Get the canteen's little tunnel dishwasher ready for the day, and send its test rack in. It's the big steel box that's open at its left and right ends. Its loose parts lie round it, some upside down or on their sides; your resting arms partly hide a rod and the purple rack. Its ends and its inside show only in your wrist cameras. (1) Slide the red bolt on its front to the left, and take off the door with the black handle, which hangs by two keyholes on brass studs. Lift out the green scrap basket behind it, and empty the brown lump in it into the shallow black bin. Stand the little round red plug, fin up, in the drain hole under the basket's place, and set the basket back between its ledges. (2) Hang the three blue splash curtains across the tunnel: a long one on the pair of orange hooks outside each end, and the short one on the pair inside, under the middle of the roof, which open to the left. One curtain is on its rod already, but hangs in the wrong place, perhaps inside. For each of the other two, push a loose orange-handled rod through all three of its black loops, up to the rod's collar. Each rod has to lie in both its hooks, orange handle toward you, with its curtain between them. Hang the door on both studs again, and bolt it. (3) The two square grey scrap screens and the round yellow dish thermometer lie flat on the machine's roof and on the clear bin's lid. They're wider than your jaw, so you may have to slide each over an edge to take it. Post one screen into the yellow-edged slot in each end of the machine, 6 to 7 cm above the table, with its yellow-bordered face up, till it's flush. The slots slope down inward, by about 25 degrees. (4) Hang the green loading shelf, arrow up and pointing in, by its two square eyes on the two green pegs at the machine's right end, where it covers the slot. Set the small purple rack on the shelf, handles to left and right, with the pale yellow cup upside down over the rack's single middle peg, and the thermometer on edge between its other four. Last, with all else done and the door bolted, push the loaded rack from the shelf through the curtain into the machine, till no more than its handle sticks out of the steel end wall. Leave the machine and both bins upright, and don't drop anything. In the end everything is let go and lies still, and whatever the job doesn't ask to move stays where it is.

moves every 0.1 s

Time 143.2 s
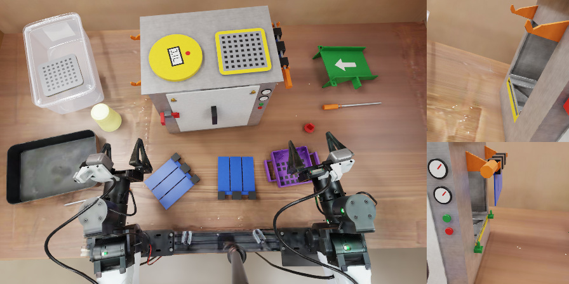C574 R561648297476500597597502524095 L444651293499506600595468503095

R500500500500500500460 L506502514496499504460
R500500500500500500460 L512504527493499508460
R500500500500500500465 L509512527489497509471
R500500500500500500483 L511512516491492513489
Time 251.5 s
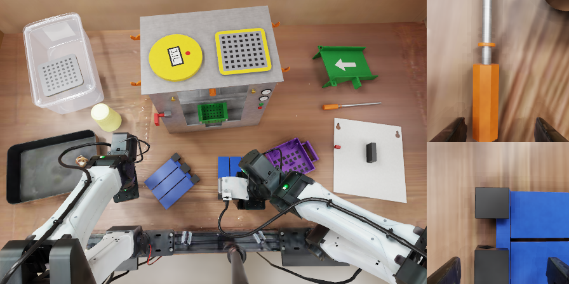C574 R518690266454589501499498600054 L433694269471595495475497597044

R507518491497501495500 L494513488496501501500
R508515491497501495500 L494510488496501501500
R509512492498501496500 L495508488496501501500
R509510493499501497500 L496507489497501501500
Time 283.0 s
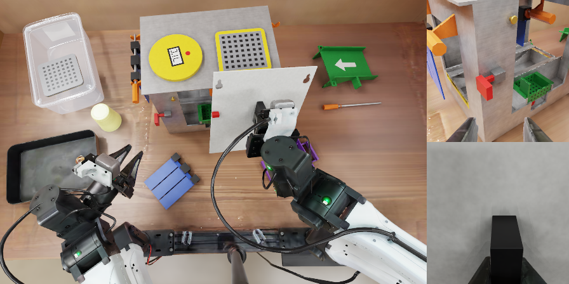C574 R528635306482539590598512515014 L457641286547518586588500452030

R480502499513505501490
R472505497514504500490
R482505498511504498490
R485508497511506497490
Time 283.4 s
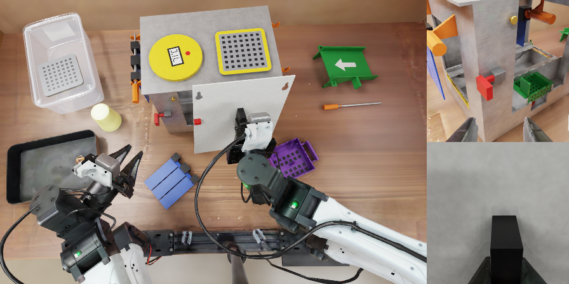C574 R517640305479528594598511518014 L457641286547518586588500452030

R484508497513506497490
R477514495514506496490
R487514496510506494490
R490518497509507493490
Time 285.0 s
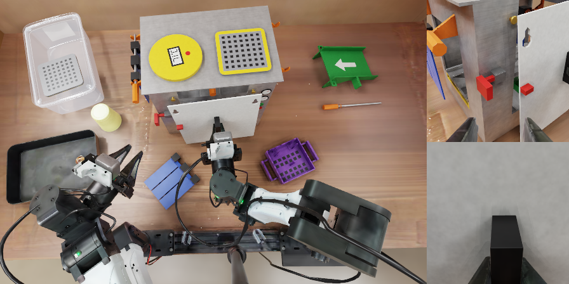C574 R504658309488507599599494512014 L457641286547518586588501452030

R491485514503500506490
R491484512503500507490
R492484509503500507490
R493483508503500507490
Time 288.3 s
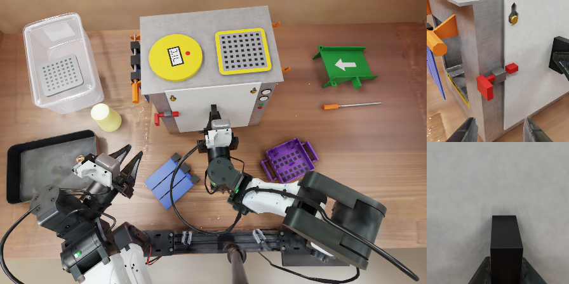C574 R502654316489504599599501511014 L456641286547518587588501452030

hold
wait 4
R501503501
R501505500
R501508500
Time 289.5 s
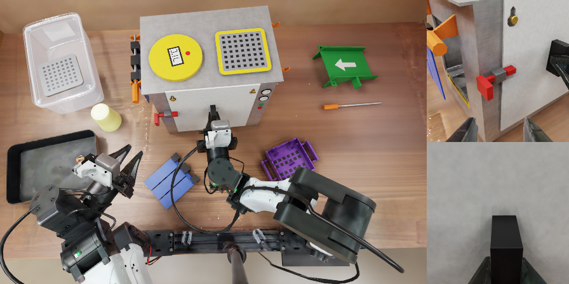C574 R501656316489502599599503511014 L456641286547518587588501452030

R504514499500500497490
R504513498500500496490
R505511498499500496490
R505509498499500496490
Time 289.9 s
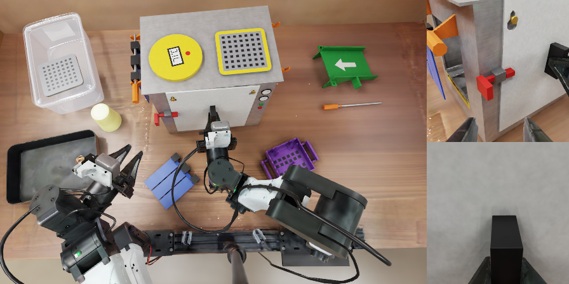C574 R501657317489501599599504511014 L456641286547518587588501452030

R505508497499500496490
R505508497498500496490
R505508497498500496490
R505508497499500496490
R505507498499500496490
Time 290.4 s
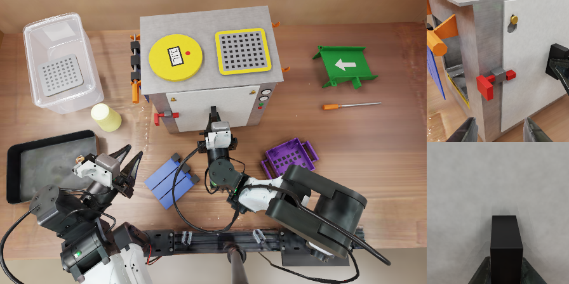C574 R502658316489501599599501511014 L456641286547518587588501452030

R503506498
R501504498
R501504498
R501504498
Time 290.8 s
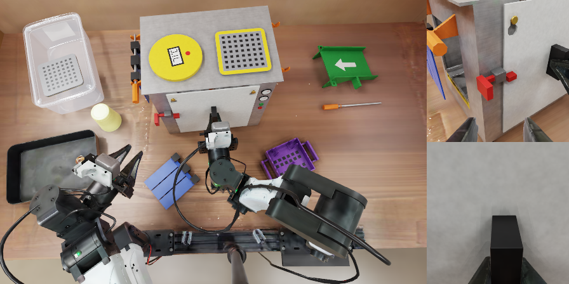C574 R502658316488501599599500512014 L456641286547518587588501452030

R501504498499500500523 L502504512498492500514
R501504499499500500523 L504507524496484500514
R502500485499500500517 L503513527493478496507
R502494472 L492518527491472494500
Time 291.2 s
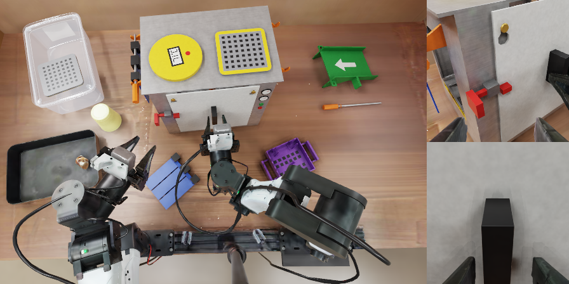C574 R503661314488504599599498512035 L463641291544518588589505455044

R504489460499500502500 L486518526492470495500
R503481468501501504500 L484514520494474496500
R513469481495499506500 L489519519493472497500
R523464491488497504500 L497522518493471498500
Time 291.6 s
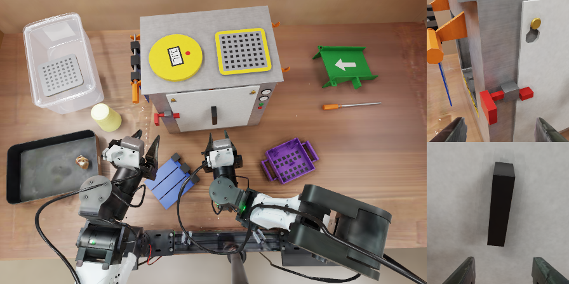C574 R506662304486514598598488516035 L464644297527520594596502472044

R518458495492496511500 L496519514494475498500
R503447500494497518500 L488520511494472499500
R495456502490497510500 L490515509497472499500
R491443505490497512500 L497516507497474499500
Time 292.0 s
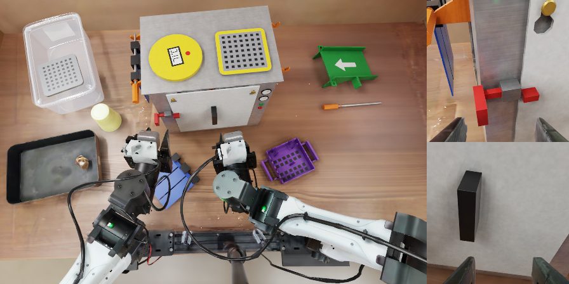C574 R512654302485529594598489519035 L467649301509524597600501491044

R486427510494499517500 L492516510497477499500
R485428512495500515500 L487510513499481499500
R484434513495501511500 L489505515501485498500
R487447511497501510500 L494502511501491498500
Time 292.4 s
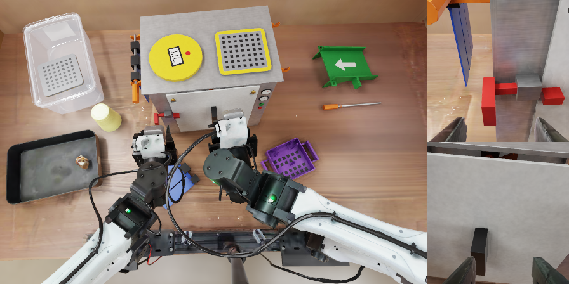C574 R509637305484538591598496519035 L466654305493526596600502507044

R486451515497501509500 L497501511500494499500
R487456520494502504500 L498499513501497498500
R485450524494502504500 L498497516502497498500
R486455519497502506500 L501497513
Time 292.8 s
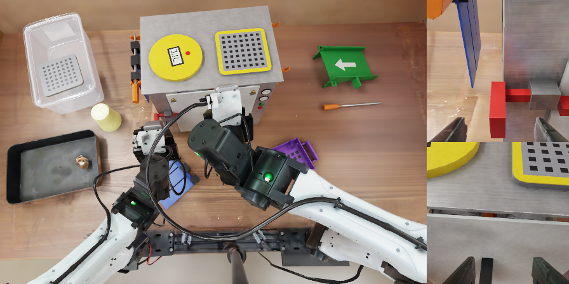C574 R506627311488546588599496516035 L464656308488527596599502512044

R487462524496502506500 L506496508
R488468531493502503500 L509492506
R487468539491503502500 L511489506502501498500
R488472528494501504500 L511488506502501497500
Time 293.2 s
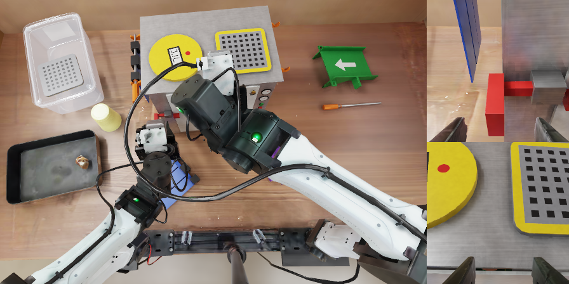C574 R503621320493556583599494512035 L464658309487529595599503512044

R489478530495501505500 L514488506502501497500
R491483534493500504500 L518488505503501497500
R492486543491501503500 L520489505502500497500
R492489532494500503500 L515489505503499497500
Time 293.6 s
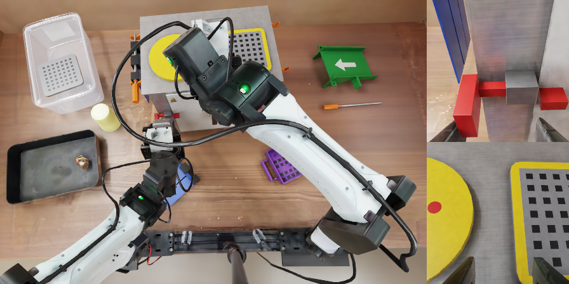C574 R502620332497565576599495509035 L468658309489529595599504510044

R491491532495498505500 L514488506503498497500
R493491534495498505500 L517488505503499496500
R494492541495497505500 L521487505503500496500
R495495532497497503500 L518487505503501496500
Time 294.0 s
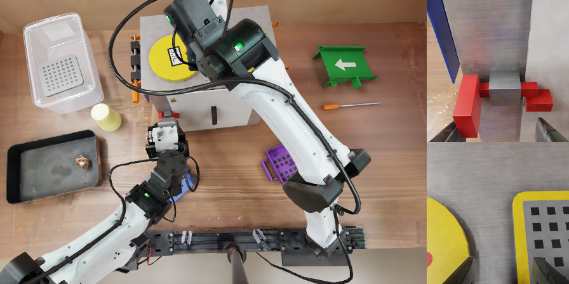C574 R501621343497572569600497508035 L470658310487529595599505512044

R493494518500496503500 L514487505503501496500
R494489506502496503500 L512487505503501496500
R496485500503496503500 L512488505503501496500
R498486500503497502500 L513488505503501496500
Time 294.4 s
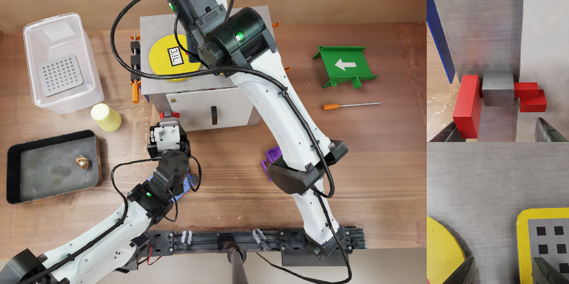C574 R500621346494573568600500509035 L471658310487529595599505512044

R498490501503498500500 L509485493503501496500
R498492501503498500500 L506482481503501496500
R499494501 L499474473501501495500
R500497501 L492471472499499494500
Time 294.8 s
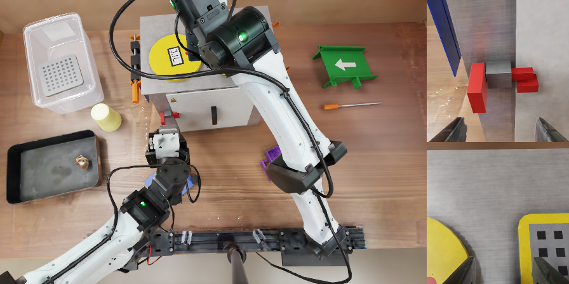C574 R500619346492572569599500510035 L471656303489532594599507509044

L493473481500498493500
L495466491501498491500
L494467495499498493500
L494469496498499493500
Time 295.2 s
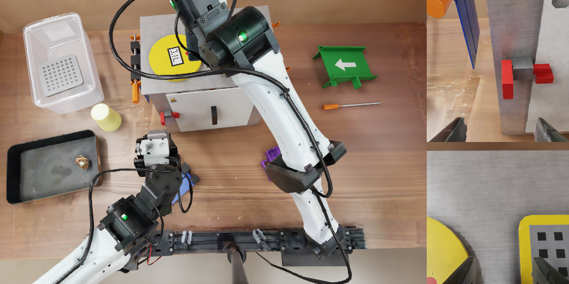C574 R500619346492572569599500511035 L467650298488536592599506511044

L496471498499499492500
L497476499499500493500
L499480499499500494500
L499481499499500494500
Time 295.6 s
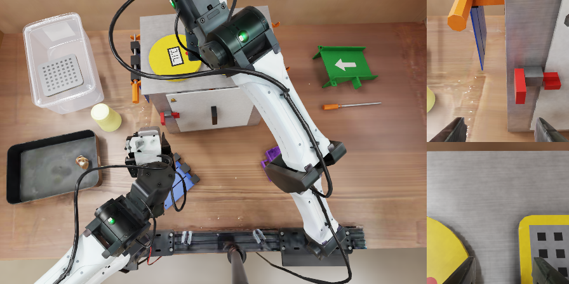C574 R500619346492572569599500511035 L464646296488540591599505511044

L500481499500500494500
L499481500500500494500
L499481499500500495500
L500483500500500495500
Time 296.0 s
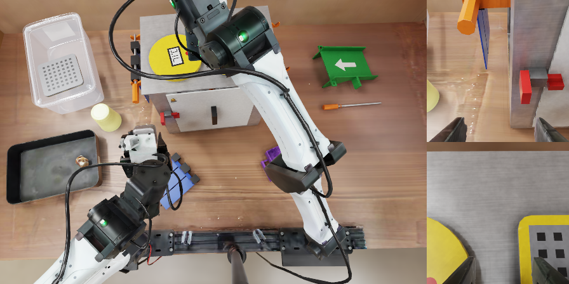C574 R500619346492572569599500511035 L463643296488543590599504511044

L502485501501500495500
L502488501501500495500
L502489501501500496500
L502489501502500496500
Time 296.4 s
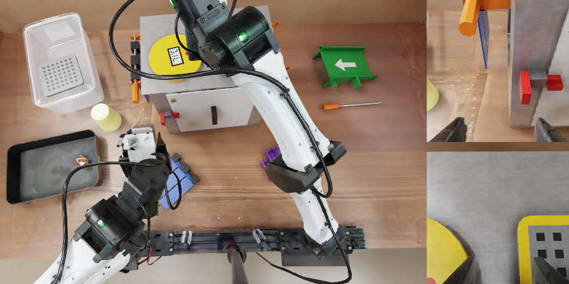C574 R500619346493572569599500511035 L463643295488543589599503511044

L502488501502500496500
L502491501501500496500
L501495500
hold
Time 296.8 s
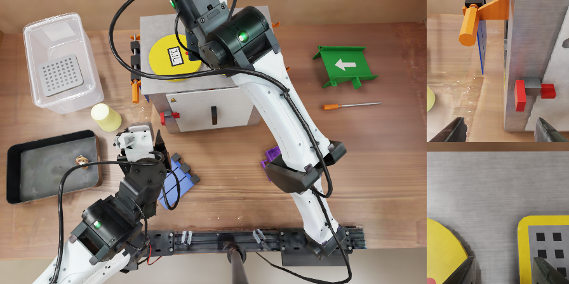C574 R500619346493572569599500511035 L463640296490542590599500511044

hold
hold
hold
R500500500500500500465 L486503505495499500540
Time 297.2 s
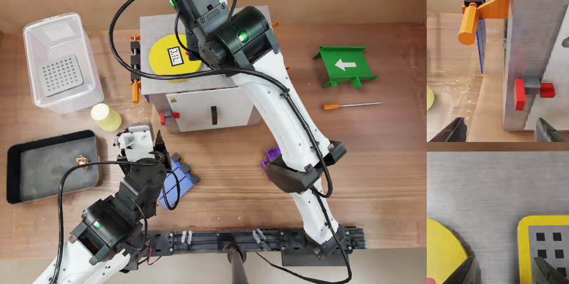C574 R500619346493572569599500511024 L463640296489543590599499512054

R500500500500500500465 L472506510490498500540
R500500500500500500488 L470507512488499500527
R498506498503500500500 L475511512486504500509
R497512497505499501500 L477517513484507500500
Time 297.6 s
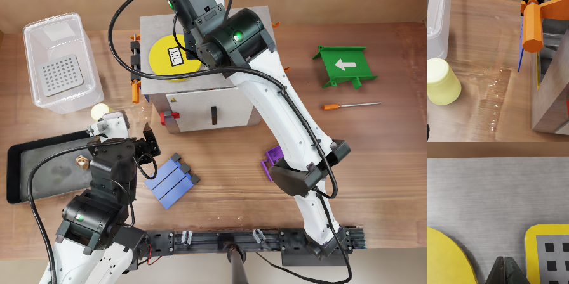C574 R498623349492570571599500510000 L448642299481553582597498523092

R501513488505499499500 L480518513484508499500
R504500485505498500500 L482520514485510499500
R504496487504498500500 L481522515485511498500
R504499491 L481522514486511499500
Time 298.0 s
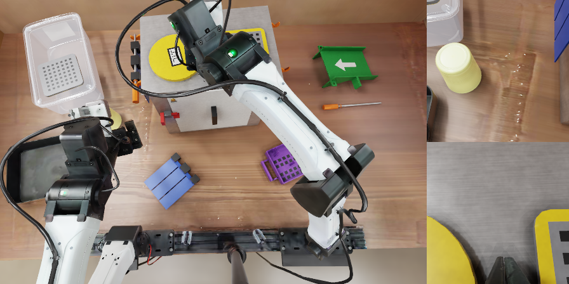C574 R498627347492567574599501510000 L437648303482567572597500524092

R505502492 L482523516486511498500
R506504493 L481523517487511498500
R506507493 L480522517488510498500
R510507494 L479522518489510498500
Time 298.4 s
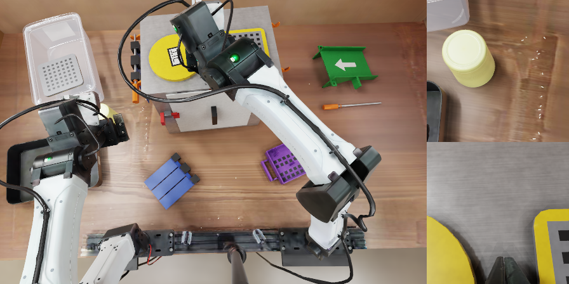C574 R498627347491565575599502511000 L427656308487579560598500521092

R513506495498499497500 L478523519488509498500
R515506495498499497500 L478522519488509498500
R519506495498499497500 L478521521488508499500
R525506497497499497500 L476520523488507500500
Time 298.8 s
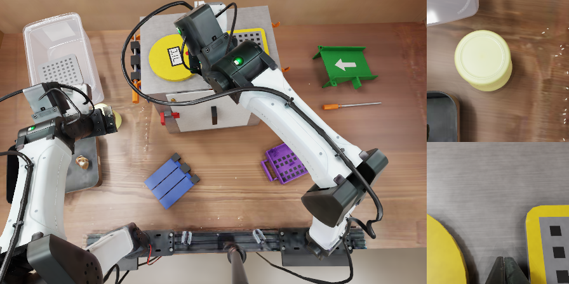C574 R500627347491565576599501511000 L418663314492587549598499518092

R527506498497499498500 L476520524488506500500
R530506499497499498500 L485515515492505500500
R533506498498498498500 L494509507496505501500
R535506499498498498500 L500503502499504501500
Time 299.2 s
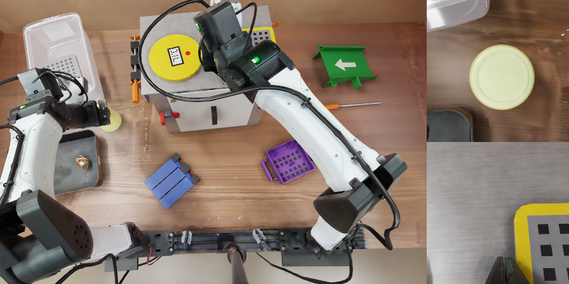C574 R508627348491565576599502510000 L413667319493591542599500516092

R536506498497498497500 L501502502499504501500
R529506498497498498500 L501504501499503500500
R521506496498498498500 L501504501499503500500
R506505494498497499500 L501505500
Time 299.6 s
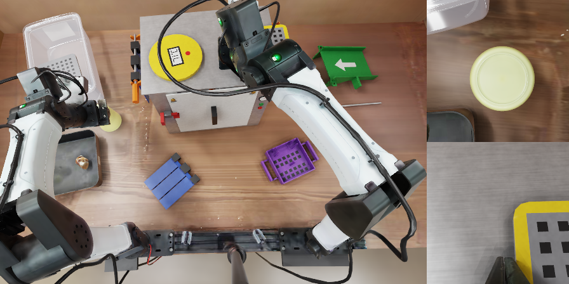C574 R515627349492565575600501510000 L413667319493591542599500515092

R494504492498497499500 L501504500
R488493492498498499500 L501502500
R485481493
R488468494500498505500
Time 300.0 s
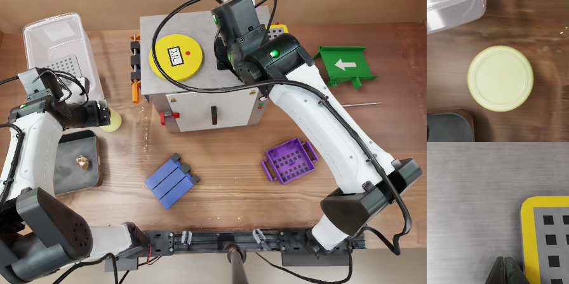C574 R514625347493568573599499511000 L414667319494591541599500513092

R496460494501499512500
R508465489500498519500
R513473485499496525500
R522479480498496528500
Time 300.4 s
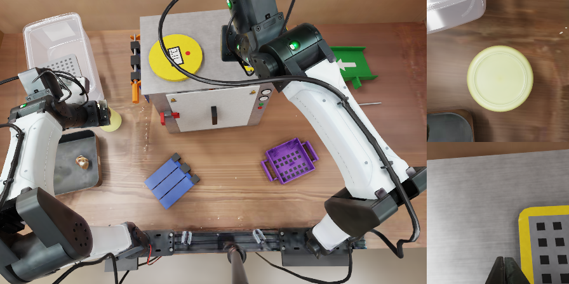C574 R516618346482567572598514511000 L414667319494591541599500513092

R526479475498495529500
R525483472497494530500
R524488472497493529500
R523494472496492529500
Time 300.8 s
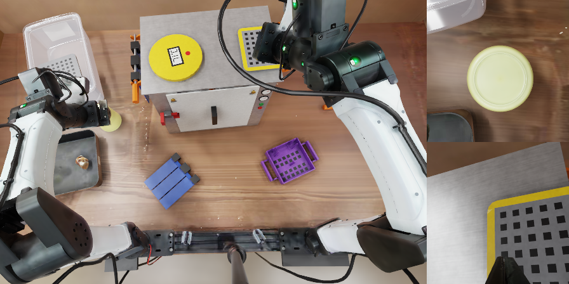C574 R529614341466560572591540510000 L414667319494591541599500513092

R522495471497492530500
R520496471497492530500
R519495470498492530500
R517496470498492530500
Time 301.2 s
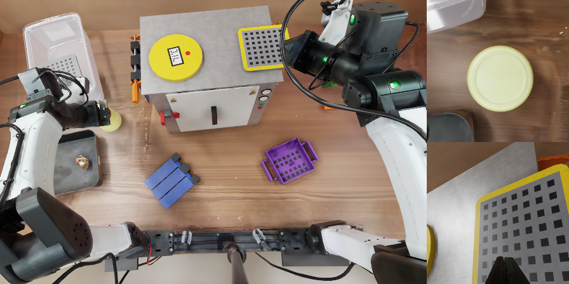C574 R540614337451549572576564509000 L414667319494591541599500513092

R517497469498492530500
R515498469498492530500
R514498470498492530500
R514500470498491530500
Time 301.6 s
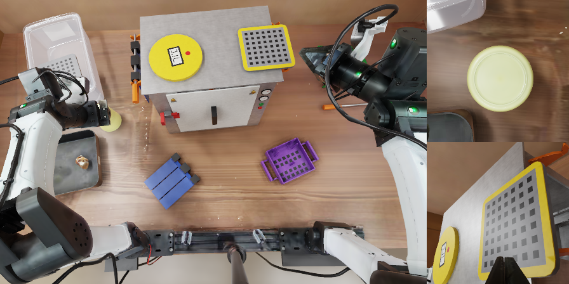C574 R549614334441535572559581509000 L414667319494591541599500513092

R514502470497491530500
R514507470495490530500
R513510469493489530500
R511517470490488529500
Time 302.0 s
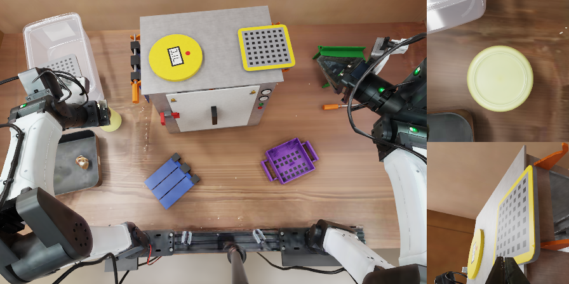C574 R559616330432513572531594512000 L414667319494591541599500513092

R510522470488488529500
R500527477486487526500
R492533485482487523500
R489532490482489518500
